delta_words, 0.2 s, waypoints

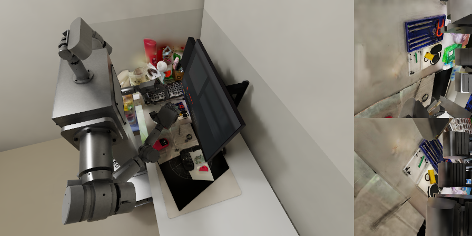R -60 869 628, -3 88 48, -87 21 -44, 5, tips -62 -83 121, -60 -94 119, -34 -105 112, -6 -90 64. L -110 836 713, 32 74 -60, 89 -1 46, 47, tips -58 82 129, -64 135 124, -42 160 128, -11 105 32. Camera 973, 0 82 57, 100 0 0

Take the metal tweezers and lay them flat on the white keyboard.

R up 1 tipaway 0 close 1t500500500i500501499m500500500r500500500 L right 3 tipnear 1 tipright 1 open 2t500500500
